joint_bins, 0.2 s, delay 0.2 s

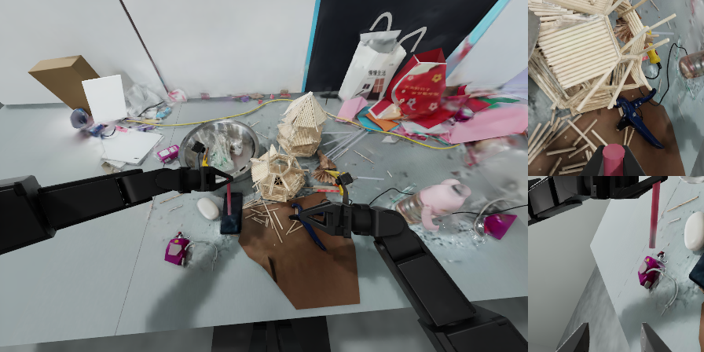R joints 16 24 12 -111 -88 22 62, 334 -72 250, 12 98 -15, 45 -19 -87, 29. L joints 39 -57 -81 103 104 -5 -15, 462 137 202, 30 -81 -51, -35 -59 73, 9. Torso joints 0. Base. Camera 217 25 650, 49 1 -87, 0 -100 -1

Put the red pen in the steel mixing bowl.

128 128 128 128 128 128 128 77 139 139 127 114 124 136 113 9 128 128 128 128
